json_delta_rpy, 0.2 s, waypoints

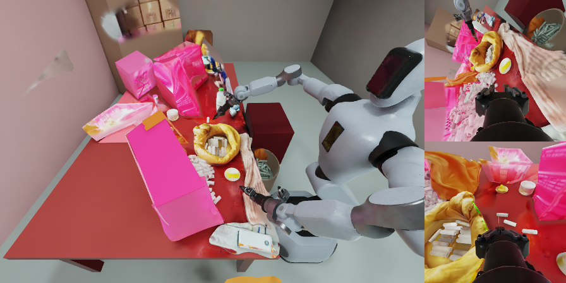R 638 -532 128, 67 7 -74, 10 -99 0, 1. L 489 90 141, 46 -71 -53, -59 20 -78, 29. Camera 650 560 948, 0 -72 -70, -100 0 0

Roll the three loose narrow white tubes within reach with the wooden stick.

{"right": {"position": {"x": -10.0, "y": 20.0, "z": 30.0}, "rotation": {"roll": 0.0, "pitch": -0.1, "yaw": 0.0}, "grip": 0.00}, "left": {"position": {"x": -0.3, "y": 0.8, "z": -0.7}, "rotation": {"roll": 0.0, "pitch": 0.1, "yaw": 0.0}, "grip": 0.34}}
